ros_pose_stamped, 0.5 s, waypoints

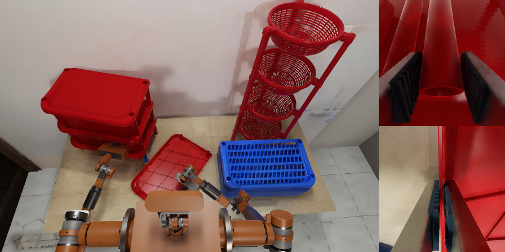R 367 -60 29, 21 -15 -97, 58 81 0, 3. L 596 378 187, 83 -17 -53, -20 -98 0, 31. Camera -127 -26 1444, 56 -2 -83, -1 -100 2
right_pose: {position: {x: 0.3668, y: -0.0599, z: 0.0287}, orientation: {x: 0.304, y: 0.944, z: -0.039, w: 0.124}}
right_gripper: {position: 0.0031}
left_pose: {position: {x: 0.5960, y: 0.3784, z: 0.1871}, orientation: {x: 0.871, y: -0.091, z: 0.480, w: 0.047}}
left_gripper: {position: 0.0306}

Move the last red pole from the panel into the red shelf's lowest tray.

right_pose: {position: {x: 0.3690, y: -0.0640, z: 0.0275}, orientation: {x: 0.307, y: 0.943, z: -0.043, w: 0.124}}
right_gripper: {position: 0.0000}
left_pose: {position: {x: 0.6028, y: 0.3764, z: 0.1685}, orientation: {x: 0.870, y: -0.092, z: 0.482, w: 0.047}}
left_gripper: {position: 0.0468}
